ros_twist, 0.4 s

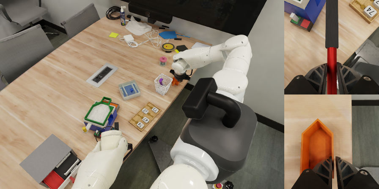R 286 -550 30, 1 -33 -94, -100 -2 0, 3. L 312 113 116, 22 -25 -94, -77 -64 -1, 16. Camera 31 322 956, 34 -52 -78, -83 -56 1

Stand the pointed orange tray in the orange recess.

right_twist: {linear: {x: -0.001, y: 0.000, z: 0.027}, angular: {x: 0.00, y: 0.00, z: 0.00}}
right_gripper: {position: 0.000}
left_twist: {linear: {x: 0.051, y: 0.009, z: -0.116}, angular: {x: -0.02, y: -0.03, z: -0.32}}
left_gripper: {position: 0.000}
